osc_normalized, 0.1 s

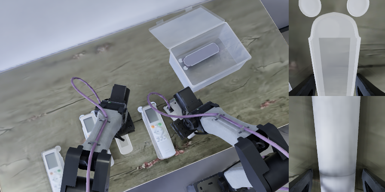R 237 -186 14, 15 5 -99, 27 -96 0, 60. L 300 42 16, -2 0 -100, 0 -100 0, 46. Camera 72 38 1047, 29 -12 -95, -37 -93 0

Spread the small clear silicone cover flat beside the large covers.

[0.000, 0.000, 0.000, 0.000, 0.000, 0.000, -0.33, 0.003, -0.004, 0.001, 0.000, 0.000, 0.000, 0.06]
